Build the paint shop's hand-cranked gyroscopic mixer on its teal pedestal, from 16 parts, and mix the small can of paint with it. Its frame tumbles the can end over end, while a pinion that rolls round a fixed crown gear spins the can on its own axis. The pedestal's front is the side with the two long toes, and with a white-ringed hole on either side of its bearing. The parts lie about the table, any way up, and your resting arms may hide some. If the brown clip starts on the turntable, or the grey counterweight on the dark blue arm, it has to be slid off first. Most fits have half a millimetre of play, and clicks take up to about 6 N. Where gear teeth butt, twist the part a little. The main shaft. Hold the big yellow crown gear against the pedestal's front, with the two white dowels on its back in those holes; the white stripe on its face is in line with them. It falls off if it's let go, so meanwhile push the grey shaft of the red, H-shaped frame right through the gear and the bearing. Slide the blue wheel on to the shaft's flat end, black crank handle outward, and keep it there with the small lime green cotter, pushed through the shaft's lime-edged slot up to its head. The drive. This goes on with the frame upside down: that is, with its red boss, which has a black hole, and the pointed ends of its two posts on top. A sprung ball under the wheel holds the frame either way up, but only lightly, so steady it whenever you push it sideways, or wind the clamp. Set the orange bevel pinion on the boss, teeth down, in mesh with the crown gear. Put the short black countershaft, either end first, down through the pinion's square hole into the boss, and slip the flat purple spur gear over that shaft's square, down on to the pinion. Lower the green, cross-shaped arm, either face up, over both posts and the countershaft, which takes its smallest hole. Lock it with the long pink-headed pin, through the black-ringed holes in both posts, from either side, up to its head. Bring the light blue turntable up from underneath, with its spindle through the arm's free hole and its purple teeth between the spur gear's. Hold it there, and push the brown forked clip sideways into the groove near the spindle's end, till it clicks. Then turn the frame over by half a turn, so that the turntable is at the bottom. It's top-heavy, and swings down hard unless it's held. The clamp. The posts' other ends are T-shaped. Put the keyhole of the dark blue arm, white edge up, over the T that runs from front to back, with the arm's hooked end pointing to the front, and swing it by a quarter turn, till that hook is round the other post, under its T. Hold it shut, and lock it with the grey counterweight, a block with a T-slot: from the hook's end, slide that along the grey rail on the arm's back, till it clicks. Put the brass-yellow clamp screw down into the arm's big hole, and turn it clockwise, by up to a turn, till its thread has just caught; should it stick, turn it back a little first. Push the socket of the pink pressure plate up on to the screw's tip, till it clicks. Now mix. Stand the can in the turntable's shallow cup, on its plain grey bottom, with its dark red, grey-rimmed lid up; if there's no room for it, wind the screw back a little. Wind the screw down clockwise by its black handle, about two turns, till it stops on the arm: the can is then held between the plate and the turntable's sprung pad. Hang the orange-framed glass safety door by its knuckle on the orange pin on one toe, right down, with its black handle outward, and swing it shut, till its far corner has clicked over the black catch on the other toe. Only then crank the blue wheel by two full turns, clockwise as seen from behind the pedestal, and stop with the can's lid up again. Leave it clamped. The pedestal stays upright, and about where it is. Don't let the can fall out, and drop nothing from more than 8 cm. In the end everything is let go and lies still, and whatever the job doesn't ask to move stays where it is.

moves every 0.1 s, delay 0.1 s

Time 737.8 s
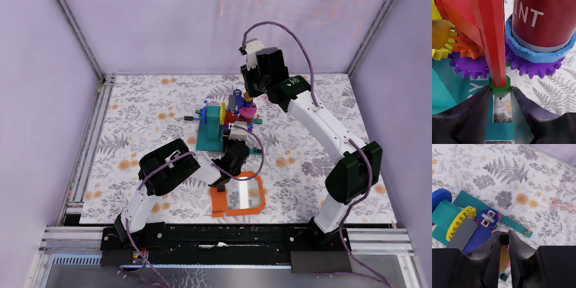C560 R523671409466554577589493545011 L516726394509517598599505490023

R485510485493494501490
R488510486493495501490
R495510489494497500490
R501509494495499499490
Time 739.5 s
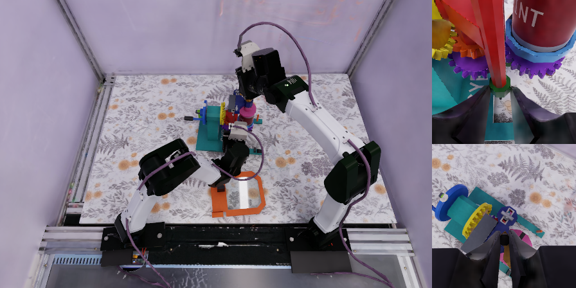C560 R518672405460556572586497550012 L516726394509517598599505490023

R503506499
R503506499
R503506499
R503506499
R503505500
R503506500
R502505499
R502505499
R502503501499500499490
R501500502500500500490
R503500504
R504500507
R507500509
R508500511
R511500512
R515500513
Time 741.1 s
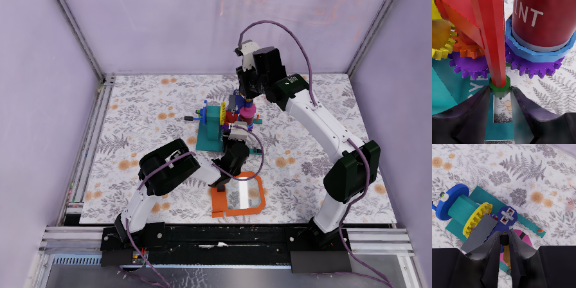C560 R519672406458557571586500552012 L516726394509517598599505490023

R519501512
R522501511503501498490
R525501509503502497490
R528502507504503496490
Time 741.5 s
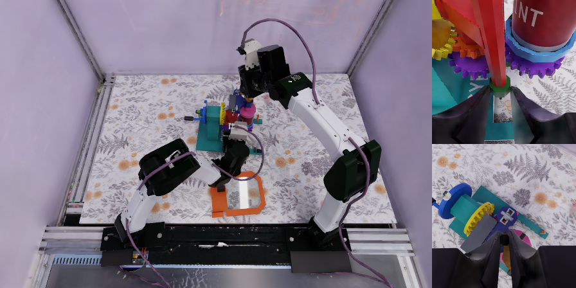C560 R519672407454556569584503554011 L516726394509517598599505490023

R530502502504504495490
R531502498503504495490
R532503493502505494490
R533504490501505493490
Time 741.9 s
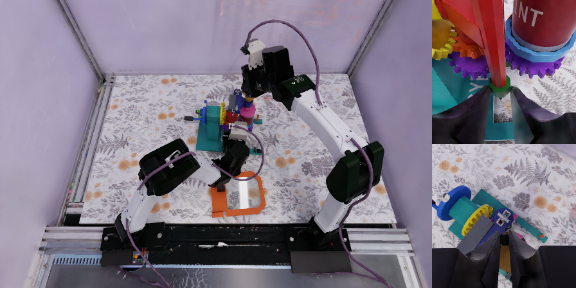C560 R520671407451553570583504555012 L516726394509517598599506490023

R532505485500505492490
R530506482499505492490
R529506479498506491490
R528507476497506491490
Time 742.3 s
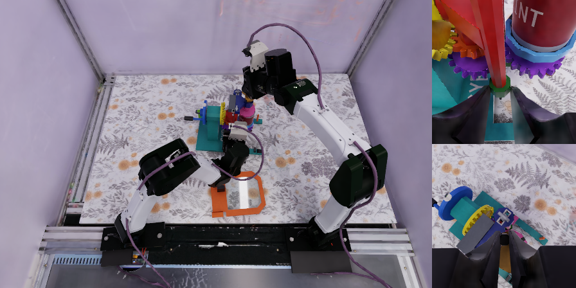C560 R521671406450550571583503556012 L516726394510517598599505489023

R525507474497507491490
R523508473496507491490
R519508474496507491490
R516508475495506492490
